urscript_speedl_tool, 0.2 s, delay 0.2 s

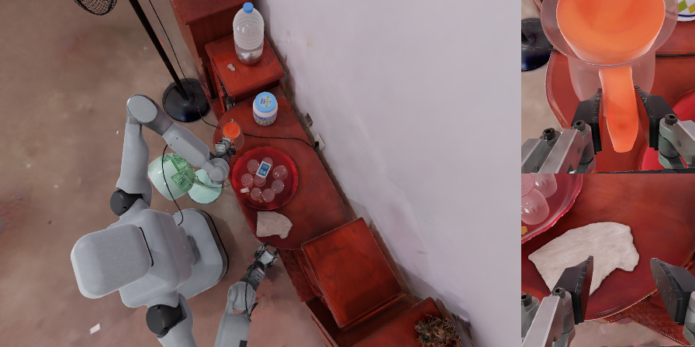R 61 1198 -59, 45 70 55, 78 0 -63, 49. L -156 1205 447, 6 77 64, 99 1 -10, 25. Camera 1366, 0 97 23, 100 0 0

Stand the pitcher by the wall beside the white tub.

speedl(in_tool([0.000, 0.000, 0.000, 0.00, 0.00, 0.00]), a=5) # right
rq_move(128) # right
speedl(in_tool([0.001, -0.001, -0.001, 0.00, 0.00, 0.00]), a=5) # left
rq_move(255) # left
